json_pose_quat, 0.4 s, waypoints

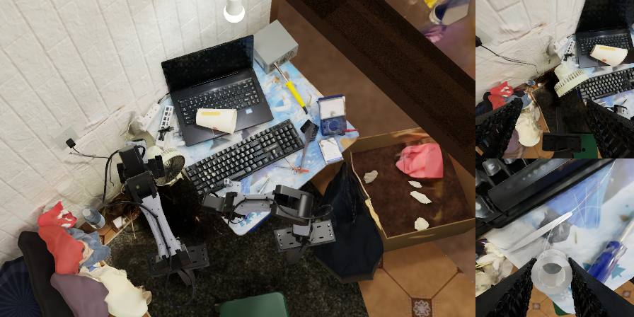R 157 9 404, 30 -5 -95, -23 -97 -2, 47. L 269 275 710, 53 2 -85, 1 -100 -2, 93. Camera -355 84 2518, 31 -6 -95, -19 -98 0
{"right": {"position": [0.157, 0.009, 0.404], "rotation": [0.009, 0.982, -0.114, 0.152], "gripper": 0.047}, "left": {"position": [0.269, 0.275, 0.710], "rotation": [0.010, -0.962, -0.004, -0.274], "gripper": 0.093}}

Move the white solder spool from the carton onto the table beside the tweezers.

{"right": {"position": [0.157, -0.002, 0.400], "rotation": [0.026, 0.978, -0.116, 0.169], "gripper": 0.040}, "left": {"gripper": 0.094}}
